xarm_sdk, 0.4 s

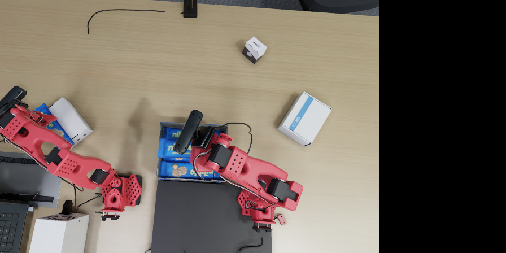R 84 -4 157, 12 26 -96, -99 -3 -13, 35. L 135 417 81, 12 22 -97, -70 71 7, 48. Camera 3 -3 700, 25 2 -97, 7 -100 0
right.set_servo_cartesian([84.3, -4.0, 157.0, -172.2, 14.8, -86.4])
right.set_gripper_position(259)
left.set_servo_cartesian([135.4, 416.8, 81.3, 175.8, 13.7, -136.5])
left.set_gripper_position(352)

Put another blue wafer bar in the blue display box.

right.set_servo_cartesian([81.2, -3.8, 119.0, -174.7, 10.5, -87.6])
right.set_gripper_position(206)
left.set_servo_cartesian([134.3, 415.7, 59.5, 175.9, 13.5, -136.3])
left.set_gripper_position(357)
